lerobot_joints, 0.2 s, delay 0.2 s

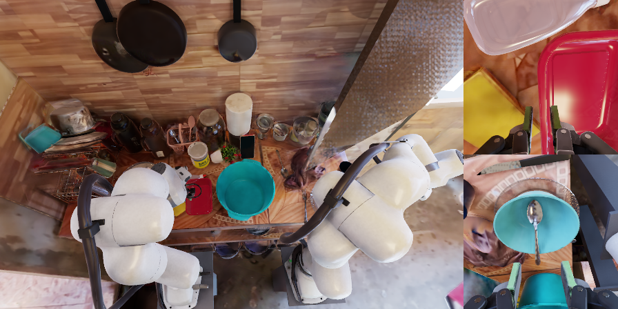R joints -94 -17 35 -140 26 106 29, 253 -553 229, 8 38 -92, -98 17 -1, 50. L joints -18 -4 16 -167 -26 163 23, 331 263 45, 0 -15 -99, 3 -99 15, 25. Camera -91 28 1210, 49 0 -87, -5 -100 -2
{"right_j1.pos": -94.1, "right_j2.pos": -17.4, "right_j3.pos": 35.1, "right_j4.pos": -140.4, "right_j5.pos": 25.7, "right_j6.pos": 105.6, "right_j7.pos": 28.8, "right_grip.pos": 55, "left_j1.pos": -18.1, "left_j2.pos": -3.6, "left_j3.pos": 15.9, "left_j4.pos": -167.1, "left_j5.pos": -25.9, "left_j6.pos": 162.5, "left_j7.pos": 22.8, "left_grip.pos": 27}

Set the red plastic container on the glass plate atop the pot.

{"right_j1.pos": -92.6, "right_j2.pos": -16.1, "right_j3.pos": 33.4, "right_j4.pos": -139.3, "right_j5.pos": 25.3, "right_j6.pos": 103.9, "right_j7.pos": 28.8, "right_grip.pos": 55, "left_j1.pos": -18.1, "left_j2.pos": -3.5, "left_j3.pos": 15.9, "left_j4.pos": -167.1, "left_j5.pos": -25.9, "left_j6.pos": 162.5, "left_j7.pos": 22.8, "left_grip.pos": 0}
